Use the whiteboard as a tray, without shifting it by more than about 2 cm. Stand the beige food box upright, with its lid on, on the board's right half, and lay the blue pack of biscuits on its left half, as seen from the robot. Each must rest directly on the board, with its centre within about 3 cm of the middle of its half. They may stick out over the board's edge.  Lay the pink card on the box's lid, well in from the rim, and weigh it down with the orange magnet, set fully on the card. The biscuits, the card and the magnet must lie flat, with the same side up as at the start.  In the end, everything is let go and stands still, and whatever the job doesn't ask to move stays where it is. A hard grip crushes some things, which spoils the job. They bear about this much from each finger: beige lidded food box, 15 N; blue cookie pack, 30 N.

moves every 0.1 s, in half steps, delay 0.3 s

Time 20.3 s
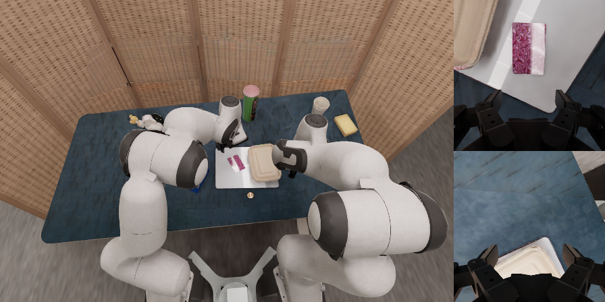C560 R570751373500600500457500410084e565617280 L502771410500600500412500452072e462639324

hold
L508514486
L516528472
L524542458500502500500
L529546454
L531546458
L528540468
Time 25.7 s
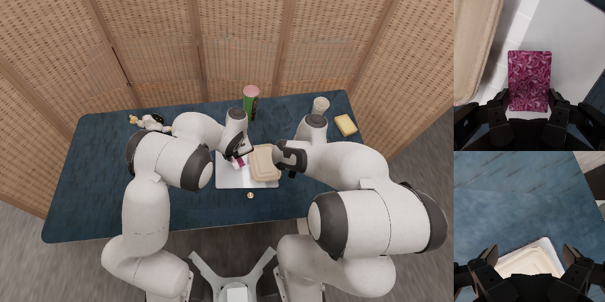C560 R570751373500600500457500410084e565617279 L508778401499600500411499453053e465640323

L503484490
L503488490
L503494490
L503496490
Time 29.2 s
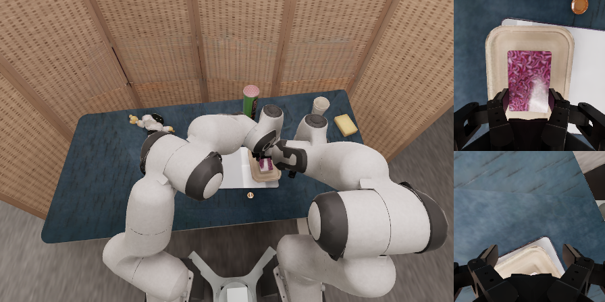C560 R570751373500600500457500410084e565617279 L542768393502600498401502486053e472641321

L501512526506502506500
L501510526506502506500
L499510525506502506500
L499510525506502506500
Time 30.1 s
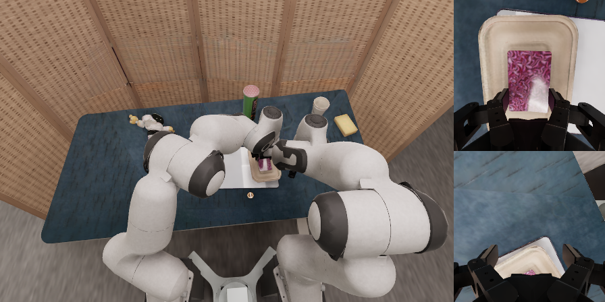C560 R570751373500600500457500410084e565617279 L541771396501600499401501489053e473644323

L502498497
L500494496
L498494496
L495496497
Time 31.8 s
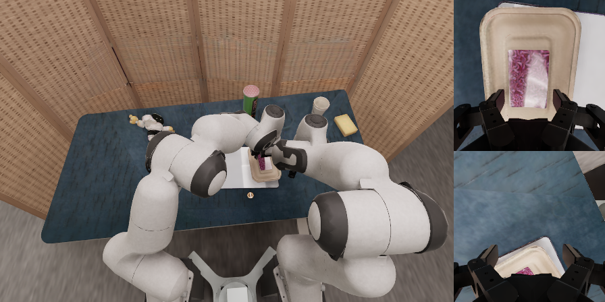C560 R570751373500600500457500410084e565617280 L542769397499600500401500488066e473644323

R364558475499538502495 L320496456499538495500
R352562472497542501500 L324498454500540493500
R348564472497544501500 L333500450500540493500
R348564475498544503500 L342500450500538493500
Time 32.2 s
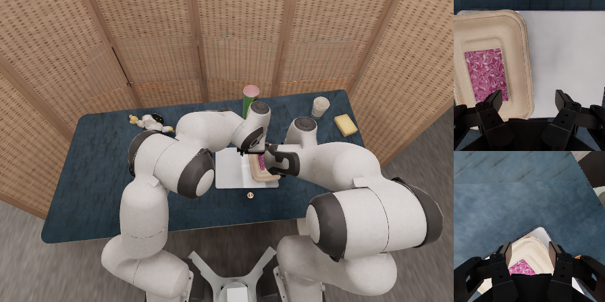C560 R560754371500600501447501415050e564617281 L523765397497600500400497501072e465636319

R360562479498540503500 L354502453502536492500
R371558483496538502500 L364502456502536492500
R396548493497530501500 L379510458501532491500
R417538500497524501500 L389516461501530491500
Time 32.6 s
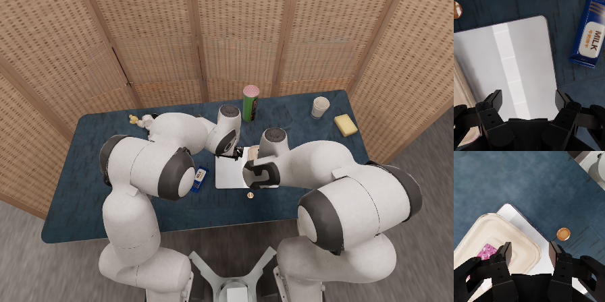C560 R537762367500600501429501430050e560618288 L496766393496600499402496520072e455630313

R447524508497514501500 L416524470502526492500
R471514511497506501500 L438532476503522490500
R486506513 L469524482502514492500
R493502512 L488514489502508492500
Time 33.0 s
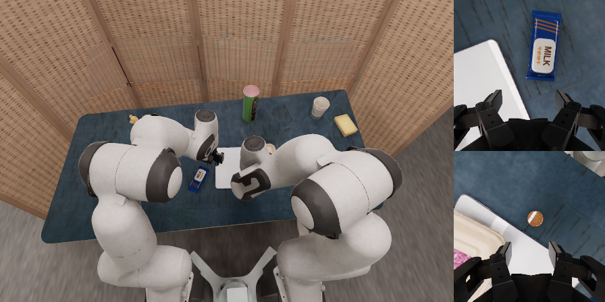C560 R523768363501600501419501441050e558620296 L478767389496600498406497533072e449626309

R495502509 L503508495504506493500
R495502509 L507504500504504493500
R496502507 L505504499504504493500
R497504505 L505504496504504493500
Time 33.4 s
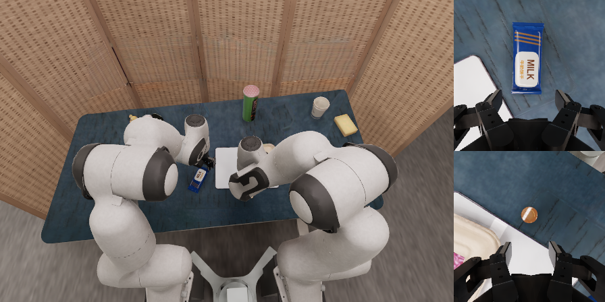C560 R520770364500600500418500443050e557621299 L469770386497600498408498540072e446626309

R501504503 L505504496501504494500
L503504495
hold
hold
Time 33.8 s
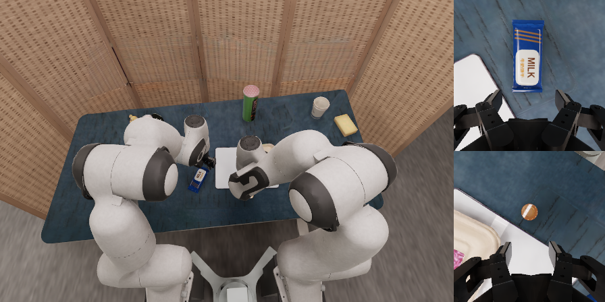C560 R519770365500600500418500443050e557621300 L470771387498600500409499542072e446626309

hold
R501496498
R501496498
R501496498
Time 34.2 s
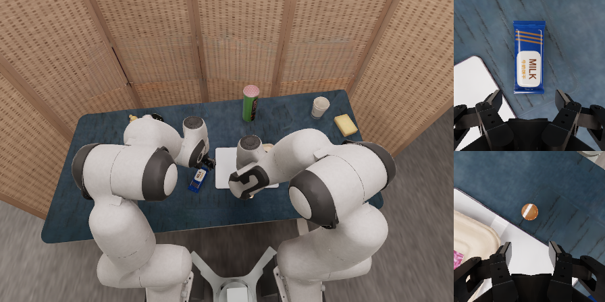C560 R519771365500600500418500443050e557621301 L470771386500600500409500542072e446626309

hold
hold
R511510485 L494512487
R519524474 L485526473
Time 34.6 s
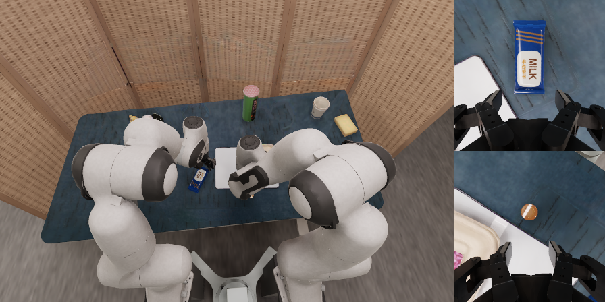C560 R519771365500600499418500443050e557621301 L470771386500600500409500542072e446626309

R532544456 L477546452
R541562441 L470562439
R538568446 L471566446
R529566454 L475566460
R512554472501502505500 L483554481
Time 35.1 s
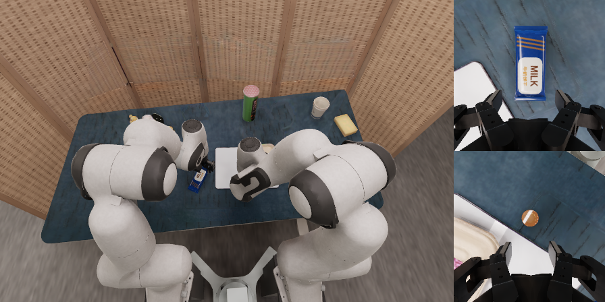C560 R521773362502600499418501442050e558621302 L469774382501600500409501542072e446626309

R500542484501502505500 L490546497
R493528492501502505500 L497534505
R491516495 L500524507
R491510499 L502518508
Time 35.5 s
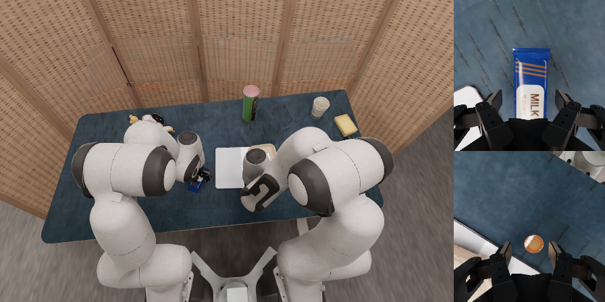C560 R527781356502600499418501443050e558623307 L465781375501600499409501542072e445627311

R493506500 L502514508
R493506500 L501514510
R493506500 L502514508
R494506499 L502514508
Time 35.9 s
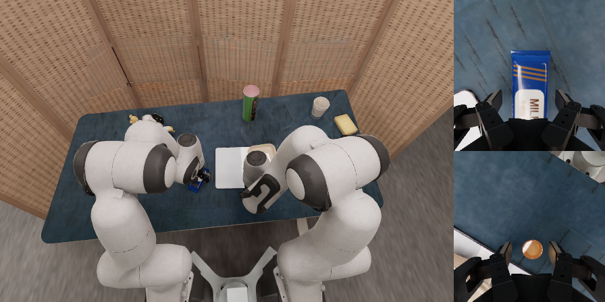C560 R527783355502600498418501443050e558624310 L465783375502600499409502542072e445628313

R496506495 L505512507
R499504495 L507508508
R500502496 L503504506
L500500504
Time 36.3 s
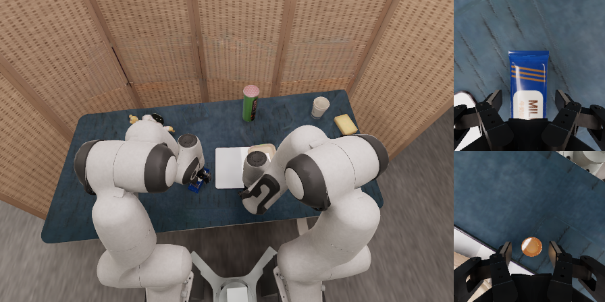C560 R526783356500600500418500443050e558625310 L465784375500600500410500543072e445629314

hold
L497496498
L499496497
L499496497
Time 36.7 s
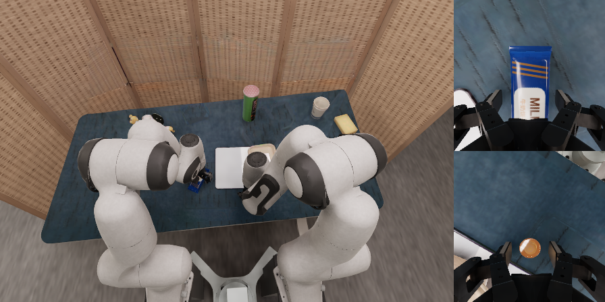C560 R525784356500600500418500443050e557625311 L466785376500600500409500542072e446630316

L499496497
L499496497
L499496497
L499496497
L499496497
R502496501500500500470 L499496497500500500481
R502496501500500500470 L499496497500500500481
R502496501500500500470 L499496497500500500482
R502496501500500500484 L499496497
R502498501500500500493 L499496497
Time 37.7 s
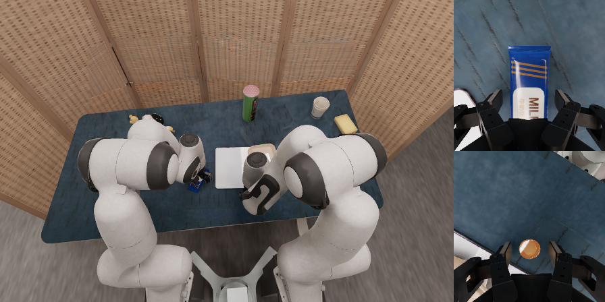C560 R525784355500600499418500443042e557625311 L465785376500600500409500542064e446630316

R502498501500500500493 L499496497
R500478500500500500493 L499474497
R500458500 L499450497
R503434499 L498426496
R508418498 L494408494
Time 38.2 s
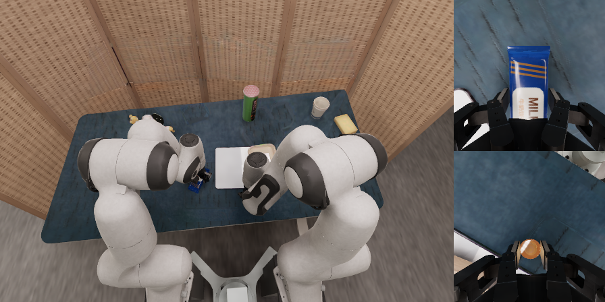C560 R525784356500600500417500444027e558625310 L465785376500600500409500542053e446629315

R512434495 L493426492
R510456494502496497490 L494452487
R508480491 L495478485
R504496489 L497498485
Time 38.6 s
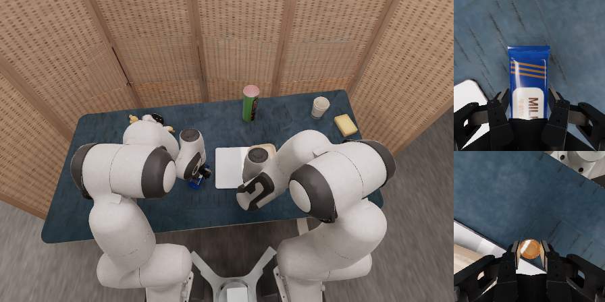C560 R524776356498600499417498444027e558622303 L466776378499600500409499542053e445626309

R501504491 L499504490
R499504495 L499504497
R498502496
R497502498 L503498506
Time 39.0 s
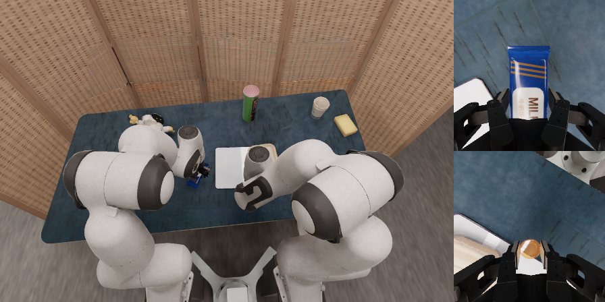C560 R526772356500600502417501444027e557619294 L465772376499600500409499542053e445623303

R496502500 L504498505
R496500502 L503498506
R495500504 L501498505
R497500505 L501498505
